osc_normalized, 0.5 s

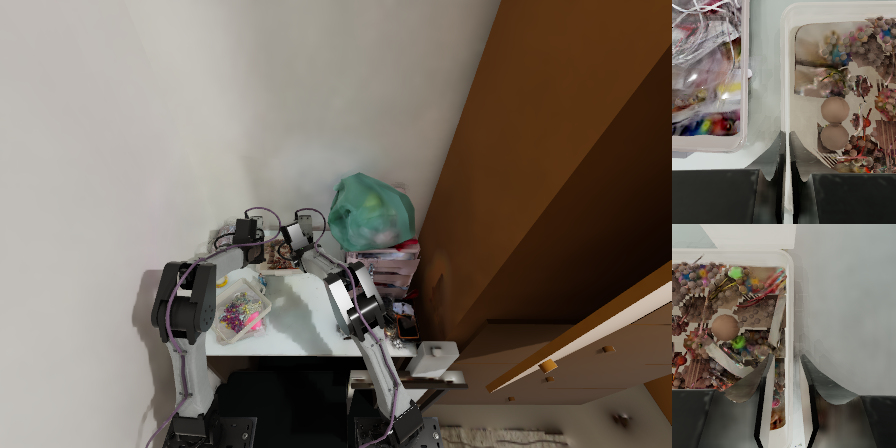R 537 38 39, 77 3 -64, 4 -100 0, 20. L 519 201 38, 69 3 -72, 4 -100 0, 3. Camera -99 -61 866, 69 -1 -73, 0 -100 2

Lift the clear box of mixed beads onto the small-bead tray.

[0.003, 0.000, 0.004, 0.000, 0.000, 0.000, 0.61, 0.000, 0.000, 0.000, 0.001, 0.003, -0.001, 1.00]
